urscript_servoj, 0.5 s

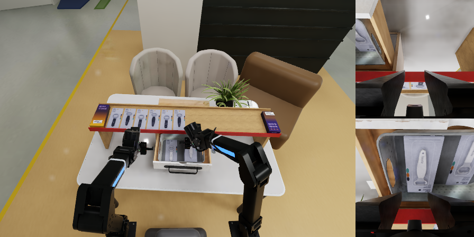R joints 30 111 77 -32 18 30, 406 -74 231, 45 -3 -89, 6 100 0, 44. L joints -7 83 49 -18 -1 -5, 369 226 274, 62 -2 -79, 3 100 1, 31. Camera -116 57 1095, 63 -4 -77, -2 -100 3
servoj([0.5288, 1.9335, 1.3420, -0.5516, 0.3223, 0.5228]) # right
rq_move(121) # right
servoj([-0.1214, 1.4401, 0.8468, -0.3080, -0.0229, -0.0838]) # left
rq_move(160) # left

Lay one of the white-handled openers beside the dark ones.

servoj([0.5409, 2.0100, 1.3332, -0.4671, 0.3270, 0.5424]) # right
rq_move(122) # right
servoj([-0.1098, 1.4146, 0.8286, -0.2889, -0.0076, -0.0604]) # left
rq_move(157) # left
